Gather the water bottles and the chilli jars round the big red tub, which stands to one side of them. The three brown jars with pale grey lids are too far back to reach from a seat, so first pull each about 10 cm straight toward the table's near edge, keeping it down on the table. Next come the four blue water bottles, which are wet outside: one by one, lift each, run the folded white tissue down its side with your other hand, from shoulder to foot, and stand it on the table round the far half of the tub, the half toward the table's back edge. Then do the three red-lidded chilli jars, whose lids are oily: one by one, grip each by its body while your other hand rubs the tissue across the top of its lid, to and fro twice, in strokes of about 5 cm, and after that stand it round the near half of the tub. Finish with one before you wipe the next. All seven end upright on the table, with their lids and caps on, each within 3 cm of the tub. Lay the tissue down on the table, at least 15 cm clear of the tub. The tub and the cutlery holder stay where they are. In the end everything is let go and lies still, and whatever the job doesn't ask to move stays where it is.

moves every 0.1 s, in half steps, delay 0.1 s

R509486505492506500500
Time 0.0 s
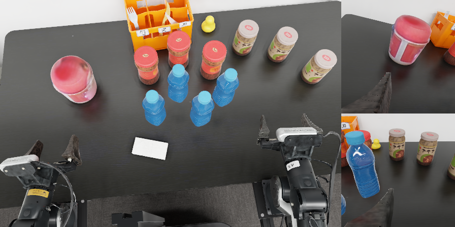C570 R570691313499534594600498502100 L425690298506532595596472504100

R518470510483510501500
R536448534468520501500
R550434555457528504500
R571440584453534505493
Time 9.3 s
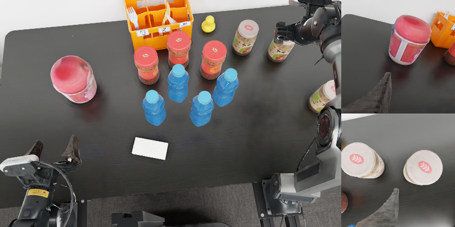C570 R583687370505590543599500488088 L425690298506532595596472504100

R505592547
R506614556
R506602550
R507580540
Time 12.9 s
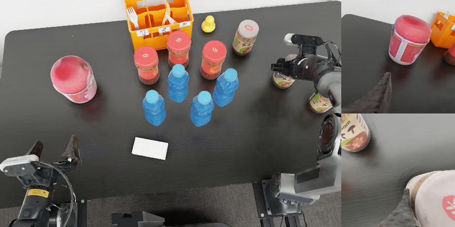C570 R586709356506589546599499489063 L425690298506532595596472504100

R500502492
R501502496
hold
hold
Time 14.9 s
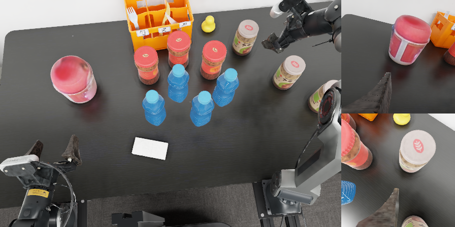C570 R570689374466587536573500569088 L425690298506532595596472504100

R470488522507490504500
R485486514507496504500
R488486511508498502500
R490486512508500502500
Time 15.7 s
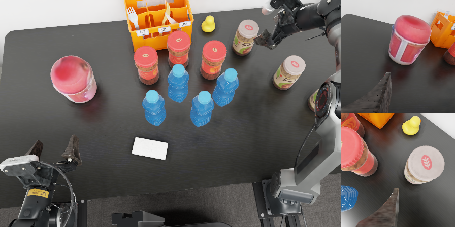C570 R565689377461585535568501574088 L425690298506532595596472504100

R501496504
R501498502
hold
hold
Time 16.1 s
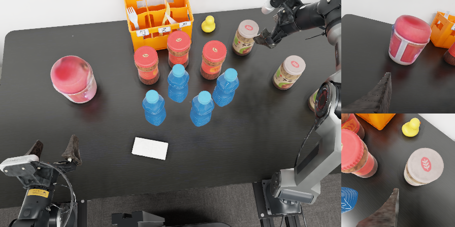C570 R565688377461585536568500574088 L425690298506532595596472504100

hold
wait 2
R488526511
R476552524
R460588536
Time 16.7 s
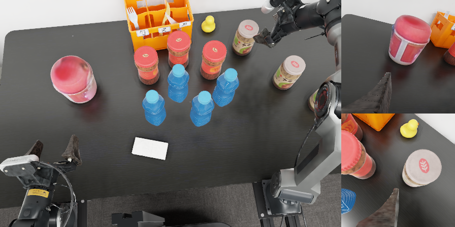C570 R565688378461585537568499573088 L425690298506532595596472504100

R452618542
R457608537
R468586530
R483550516498502499489
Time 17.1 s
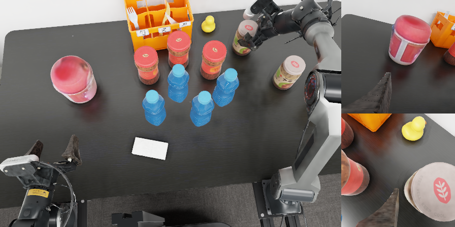C570 R557704385461585537567499574088 L425690298506532595596472504100

R494524507500502500489
R500512500500500500494
R501510496
R500510494
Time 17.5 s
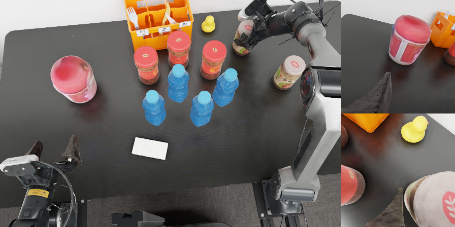C570 R555708387461584538568498574078 L425690298506532595596472504100

R502510494
R502510494496500501471
R501508496498500499471
R501506496498500499484
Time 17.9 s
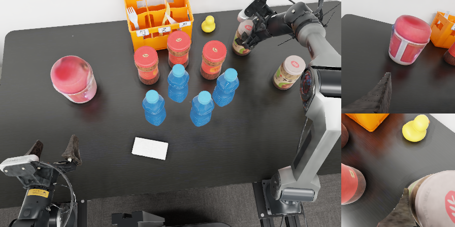C570 R555708387461584537567498574064 L425690298506532595596472504100

R501504496498500499486
R501504496498500499486
R501504498498502499486
R501504498
R501504498
R501504498
R501504498
R501504498
R501504498
R501504498
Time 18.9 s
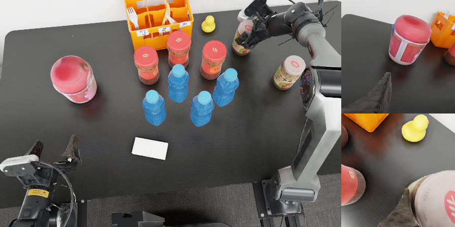C570 R555708387461584537568499573064 L425690298506532595596472504100

R501504498
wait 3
R503502478
R504504457
R506506426
R507506406498494501490
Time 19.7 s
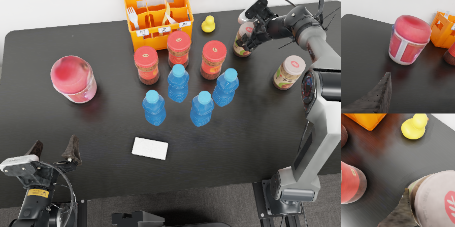C570 R556708384463584539570498571064 L425690298506532595596472504100

R508506398498494501490
R508508396498494501490
R505508414
R503506434
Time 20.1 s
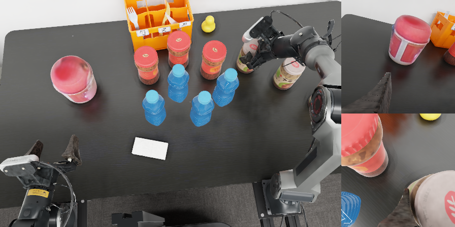C570 R557708370463584539570498572064 L425690298506532595596472504100

R500500500500500500490
R500500500500500500490
R498500508
hold
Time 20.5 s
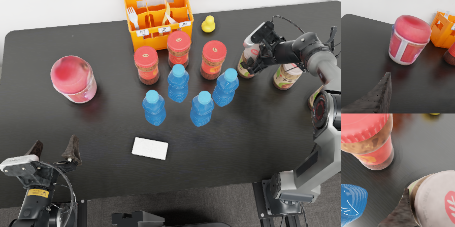C570 R558708366463584539570498571064 L425690298506532595596472504100

R499502504
R499500489
R501498475
R499500475
R499500481
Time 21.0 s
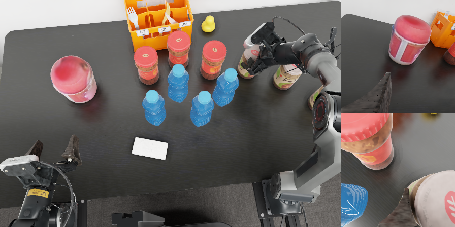C570 R558708365463584539571498571064 L425690298506532595596472504100

R499498489
R500498492
R500500494
R500500494
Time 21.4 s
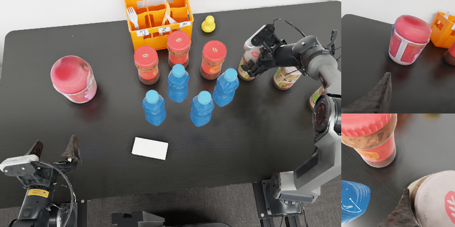C570 R558708364464584539571498570064 L425690298506532595596472504100

R499500496
R499500496
hold
hold
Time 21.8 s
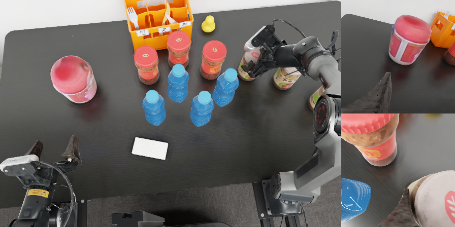C570 R558708363463584539570498571064 L425690298506532595596472504100

hold
hold
R500498500500500500514
R500498500500500500511
R511478493500502500507
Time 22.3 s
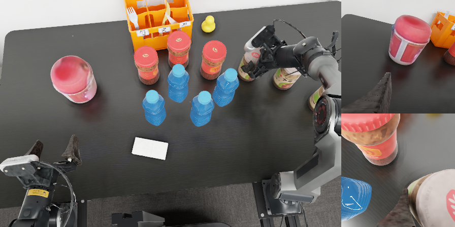C570 R558709362463585538570499572070 L425690298506532595596472504100

R523452494504508501500
R525424472504508501500
R521404452506508502500
R494406415504502499500
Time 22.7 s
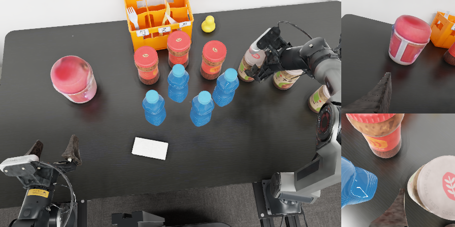C570 R561703358463585537570500572074 L425690298506532595596472504100

R469414388502496499500
R439436371501488498500
R418452369501482498500
R405468371501474498500
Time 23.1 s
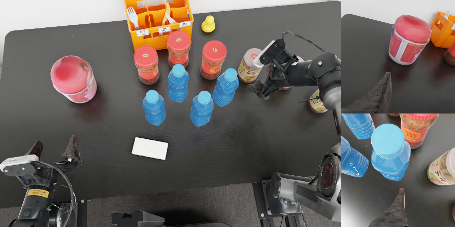C570 R557692341463586535568499574074 L425690298506532595596472504100

R400476374501470498500
R392484382501464498500
R384490388501460498500
R373500403502460499506
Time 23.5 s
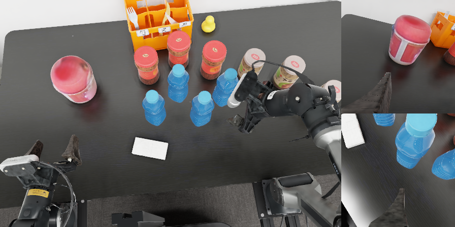C570 R540690317458588524551501586074 L425690298506532595596472504100

R364506417506462502506
R353516441507470504500
R341524458507478504500
R340530483507488506500
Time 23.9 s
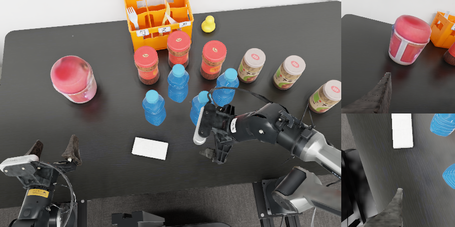C570 R518695298458590509523501597079 L425690298506532595596472504100

R341530502507496511500
R366518514506500514500
R392510518506500514500
R430494517506502514500
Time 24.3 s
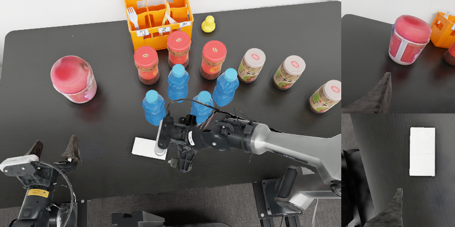C570 R500703295460592506518501598079 L425690298506532595596472504100

R452484515507502512500
R465476512505502512500
R469476512505502512500
R472476510505504512500
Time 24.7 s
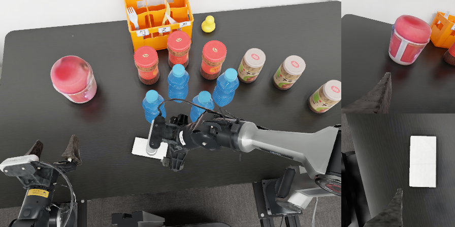C570 R494706296460591507517500599079 L425690298506532595596472504100

R474478509503504511500
R477480508503504511500
R484486506502502507500
R491492503
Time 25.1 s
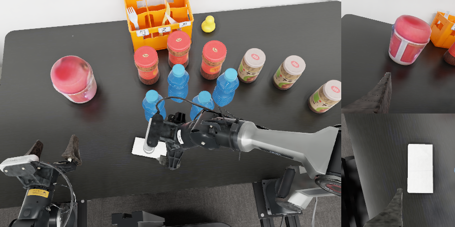C570 R492704297457590509518499598079 L425690298506532595596472504100

R496496501
hold
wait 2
R496536501
R489568503
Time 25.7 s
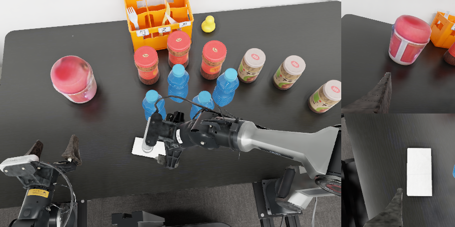C570 R491703298455589509518499598079 L425690298506532595596472504100

R487602502500502500500
R488618498
R492594500500504500500
R496568501
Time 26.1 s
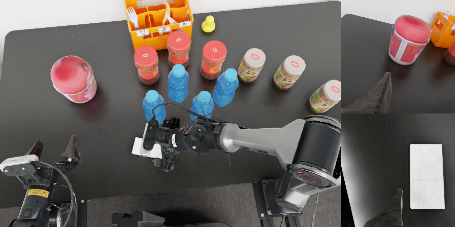C570 R488716298455589509519499598079 L425690298506532595596472504100

R498534501500504500483
R502518501501502498483
R505508497501502498491
R507506496
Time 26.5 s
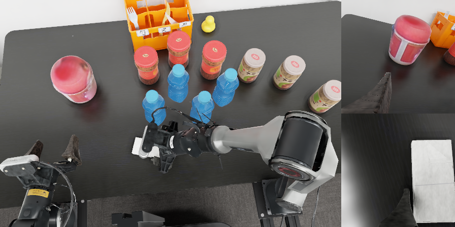C570 R487724298455589511522499598063 L425690298506532595596472504100

R507504498
R507506498
R507506498499498498471
R507504498499498498471
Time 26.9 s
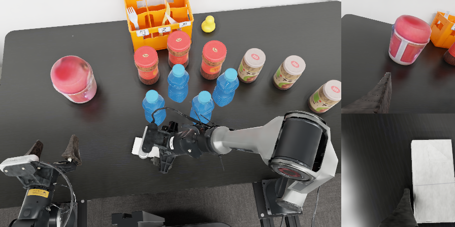C570 R487724298455589511522499597063 L425690298506532595596472504100

R505502497499498498484
R503504497498500499486
R503504497498500499486
R503502497498500499486
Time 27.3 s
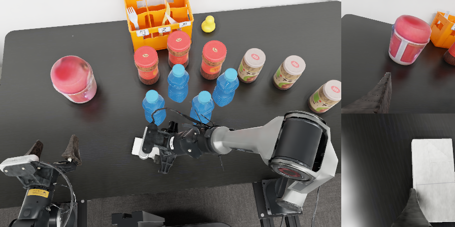C570 R487724298455589511521499598049 L425690298506532595596472504100

R505502497
R504502499
R504502499
R504502499
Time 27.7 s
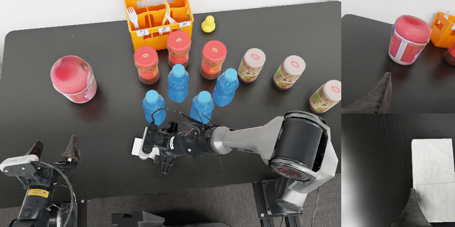C570 R487724298455589510521499598049 L425690298506532595596472504100

R502502499
R502502499
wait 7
R511480497 L515484505493510504500
R518458495500504500490 L531468507483522507500
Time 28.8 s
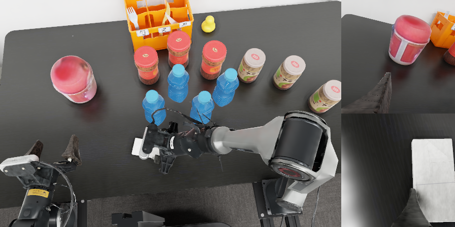C570 R487724298455589510521499598049 L425690298506532594596472504100

R550430492501508504490 L566442522470542516500
R573408495505512510490 L591428536461556524500
R597406496510516516490 L614432551459564532493
R612414494509520517490 L628444560460566536493
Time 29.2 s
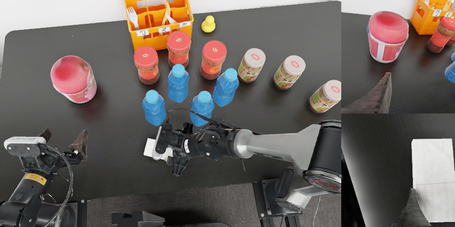C570 R499716295456589511527501596049 L436680302524548584597479485099

R613426501508524515490 L640466557466564538493
R605434507509526513490 L645482554468560536500
R578446513508522509490 L640502540475554534500
R556454517507520506490 L631512531479548533500
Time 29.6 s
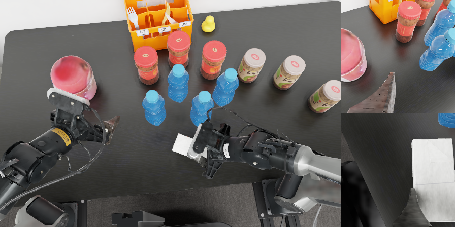C570 R519706293454587519540501592049 L459674312539569561588491454091

R524466516507510506490 L602518516486536525500
R504474514507504506490 L575516508490526520500
R492480512507500506490 L539510503495514511500
R488480511508498507490 L518506501498508508500
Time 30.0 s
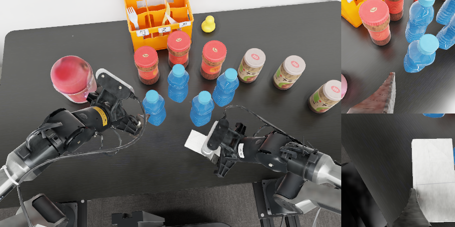C570 R525703294455587522546501589049 L474676315540578547579497439091

R488478511508498507490 L506504500
R488478513508498507490
R488480511507498506490
R488484511507498504490
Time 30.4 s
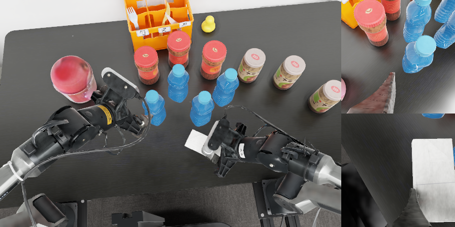C570 R525703294455586522546501589049 L476677315539580546577498437091

R491486508505500504490
R494492507
R495496503
hold
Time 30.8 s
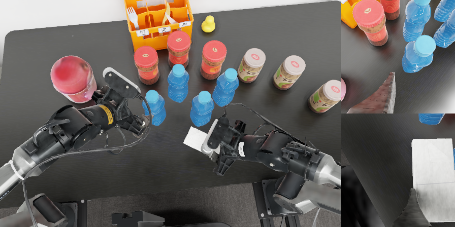C570 R524701295454585525546499589049 L477677315539580545577499436091

hold
hold
hold
L512524514
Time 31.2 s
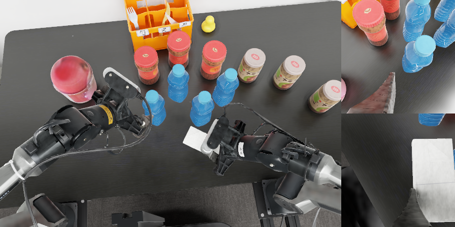C570 R524701295453585525546499589049 L477677315539580545577499436091

L525548528
L542580546
L552602557
L543592551
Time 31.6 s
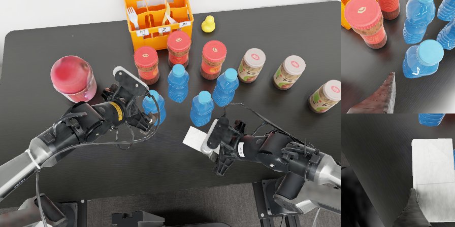C570 R524701295453585525546499589049 L481686320538581544576500435091

L535572542
L517536526502498494475
L506514514502498494475
L500502506501498496487
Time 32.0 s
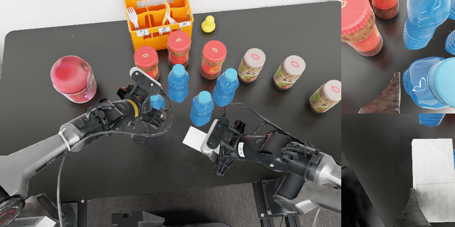C570 R524701295453585525546499589049 L487697326538581544576500435073

L497500503
L497502503
L497502503
L497500503501498498472
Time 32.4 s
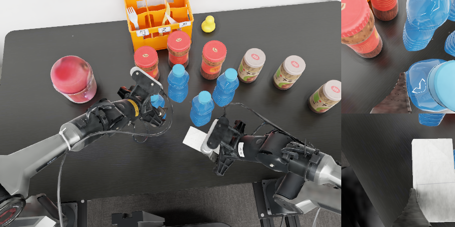C570 R524701295453585525546499589049 L487697326539581544575500434066

L498502501501498498472
L498502499500498500485
L498502499500500500485
L498502499500500500485
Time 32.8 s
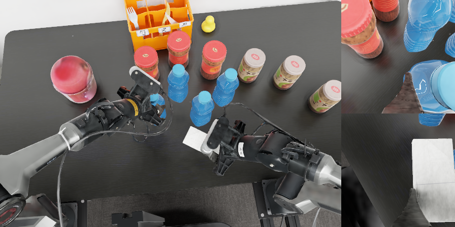C570 R524701295453585525546499589049 L487697327539580545576499435054

hold
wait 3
L492482493
R500498500 L485464487
L477454478499510502490
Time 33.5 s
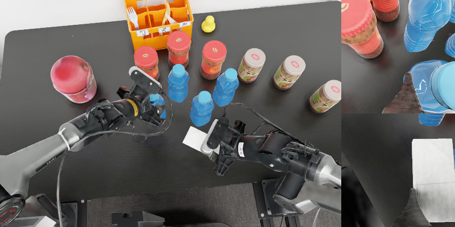C570 R524701295453585525546499589049 L486697326539581545576499435054

L473444477502520499490
R486476511499496498490 L475438478506532495490
R470452522499492498490 L478436477509538492490
R442412541498470493490 L477438472509546492490
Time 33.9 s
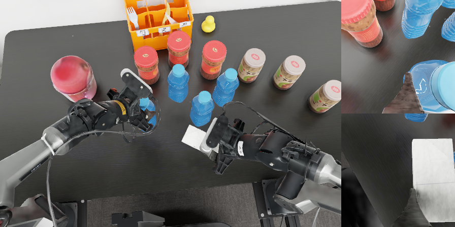C570 R522698297452584525545499589049 L480694321541583537569499427054

R424392552495452490490 L476440468508552494490
R405390553493438488490 L470440460508558494490
R396400546493436488490 L466438454509560492490
R410436527493452489490 L468438455509550492490
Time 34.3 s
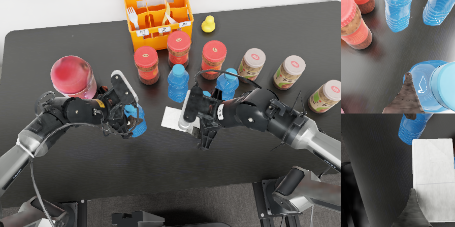C570 R508680307452587514522497598049 L473689315550583524547498412054

R429466512493470494490 L473440458509536492490
R461490497493484496490 L489448476507520492490
R483500488495492496490 L502458488507510492490
R497502489494496498490 L509464498506506493490
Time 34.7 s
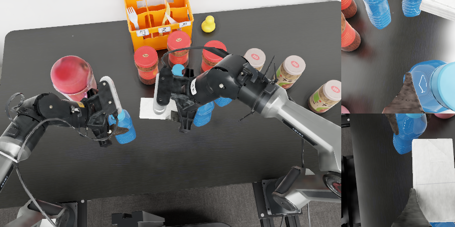C570 R497674312453588506507497600049 L467685309554583515530498405054

R501504490494496498490 L511466503506502493490
R503502490 L511466503506502493490
R501502490 L511466503506502493490
R500502492 L510472503506502493490
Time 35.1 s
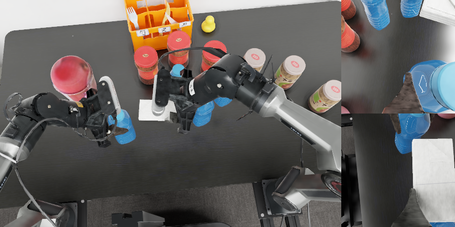C570 R496674311454589504505498600049 L467684309555582515529498404054

R499500496 L506482502
L504492501
hold
hold
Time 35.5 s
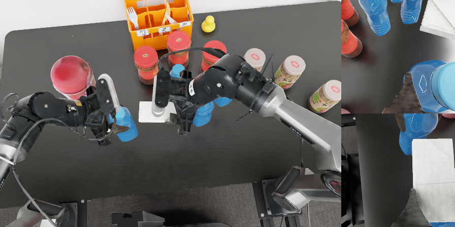C570 R496674310454589502504500600049 L468681309557580516528499404054

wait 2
R484502504
R467502505501502502490
R457502506
R452502506
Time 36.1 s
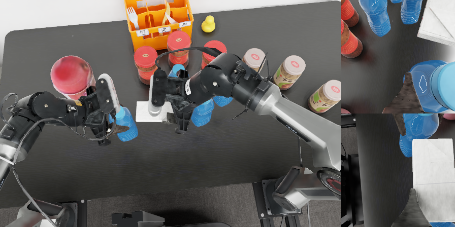C570 R494674310454589501504500600049 L468681309557580516528499404054

R472522508
R493542508
R504570507
R503590505
